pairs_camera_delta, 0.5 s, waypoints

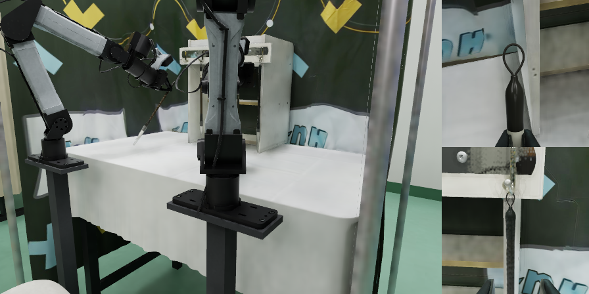R 85 -225 909, 49 -33 80, 87 9 -49, 24. L -195 -219 1126, 53 28 80, 77 23 -59, 7. Camera 237, 1 -98 -20

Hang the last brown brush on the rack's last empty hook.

R: position x=+0 y=+0 z=+0 grip=-1 | L: position x=+15 y=-58 z=-17 rotation rx=+20.4 ry=+1.0 rz=-19.9 grip=-7
